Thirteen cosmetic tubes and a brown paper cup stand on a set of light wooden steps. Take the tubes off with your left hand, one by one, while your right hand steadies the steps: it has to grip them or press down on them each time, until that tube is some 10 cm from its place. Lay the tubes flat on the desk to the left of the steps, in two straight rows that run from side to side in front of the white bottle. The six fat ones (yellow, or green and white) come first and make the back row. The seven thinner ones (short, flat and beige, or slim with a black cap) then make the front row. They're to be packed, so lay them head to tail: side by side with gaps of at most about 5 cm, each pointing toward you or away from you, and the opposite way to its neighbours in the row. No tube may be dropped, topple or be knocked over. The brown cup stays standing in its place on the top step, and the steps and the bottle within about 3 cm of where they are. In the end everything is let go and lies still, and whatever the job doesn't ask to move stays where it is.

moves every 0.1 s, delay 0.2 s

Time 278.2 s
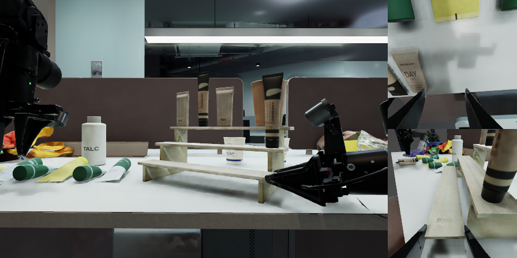C501 R532520340417517554555501584049 L421513347499600490599500489048

L535486504514503498500
L535487504514503497500
L535487504514503497500
L535486504514504497500
L535485504514504497500
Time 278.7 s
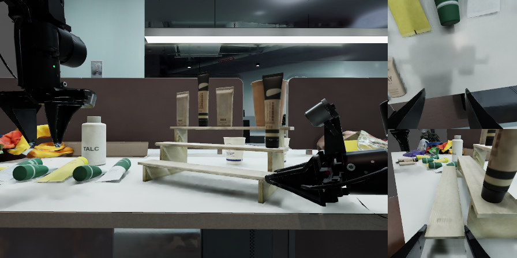C501 R532520340417517554555501584049 L437508347501600509598500481048

L535485504514503496500
L535485505514503496500
L535485505514503496495
L535485505514503496495
L535485505514503496500
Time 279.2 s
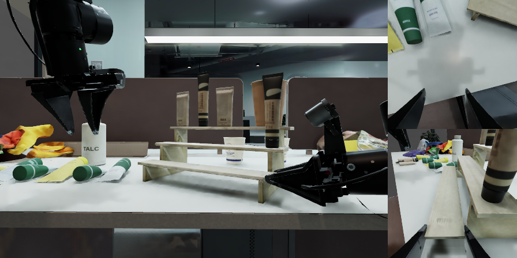C501 R532520340417517554555501584049 L455502346508596527596499472047

L535484505514502495500
L535484505514502495500
L535483505514503494500
L536483505514503494500
L536482505514503494500
